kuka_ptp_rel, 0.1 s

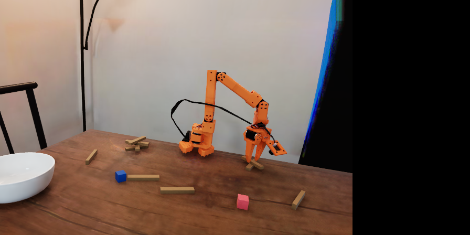R joints -92 -3 34 57 -136, 5 166 26, 3 1 -100, -67 75 -1, 23. Camera 635 88 275, -94 -23 -24, -26 96 8

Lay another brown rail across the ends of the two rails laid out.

PTP_REL {A1 0.09, A2 0.32, A3 -0.13, A4 -0.25, A5 0.07}
GRIP(21.1)
